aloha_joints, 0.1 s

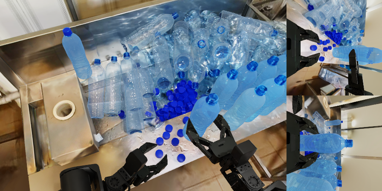R joints -36 -57 70 -107 -53 -13 -7, 513 -62 173, 71 69 -14, 69 -72 -1, 72. L joints 13 29 -34 -131 24 37 24, 382 17 46, 78 -38 -50, -43 -90 0, 47. Camera 172 2 797, 47 19 -86, 38 -93 0
[0.227, 0.509, -0.597, -2.280, 0.415, 0.641, 0.415, 0.50, -0.624, -1.001, 1.216, -1.874, -0.925, -0.223, -0.118, 0.76]

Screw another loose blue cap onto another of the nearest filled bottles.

[0.227, 0.509, -0.597, -2.280, 0.415, 0.641, 0.415, 0.50, -0.631, -0.999, 1.206, -1.882, -0.925, -0.236, -0.119, 0.33]
